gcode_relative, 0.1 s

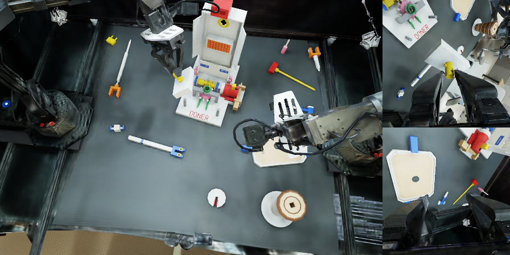R -5 -192 160, 46 4 -89, 83 35 44, 66. L 71 90 234, -42 -43 -80, -55 -58 60, 16. Camera -305 21 802, 38 2 -93, 9 -100 1

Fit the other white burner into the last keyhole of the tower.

T1 G91 G1 X2.6 Y0.5 Z-1.3 A-1.3 B-1.9 C1.5 S66.8
T2 G91 G1 X-12.9 Y-4.8 Z5.0 A-0.6 B1.8 C-0.2 S0.0
